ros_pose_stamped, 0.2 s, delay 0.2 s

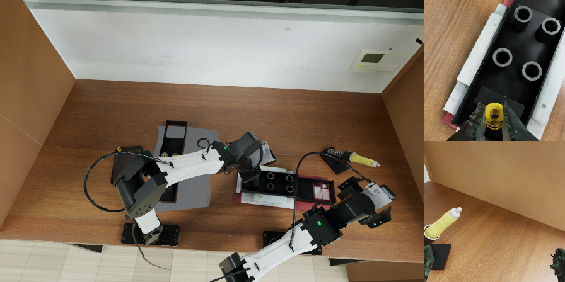R 114 -443 247, 49 -85 -21, -86 -50 1, 93. L 223 -117 142, 19 -58 -80, -94 -34 2, 15. Camera -145 38 925, 52 1 -85, 5 -100 2
right_pose: {position: {x: 0.1138, y: -0.4433, z: 0.2473}, orientation: {x: 0.676, y: -0.386, z: 0.543, w: 0.316}}
right_gripper: {position: 0.0930}
left_pose: {position: {x: 0.2233, y: -0.1166, z: 0.1418}, orientation: {x: 0.778, y: -0.540, z: 0.255, w: 0.193}}
left_gripper: {position: 0.0146}

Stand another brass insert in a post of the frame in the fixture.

right_pose: {position: {x: 0.1140, y: -0.4432, z: 0.2473}, orientation: {x: 0.676, y: -0.385, z: 0.543, w: 0.316}}
right_gripper: {position: 0.0940}
left_pose: {position: {x: 0.2220, y: -0.2222, z: 0.1277}, orientation: {x: 0.745, y: -0.518, z: 0.345, w: 0.242}}
left_gripper: {position: 0.0000}
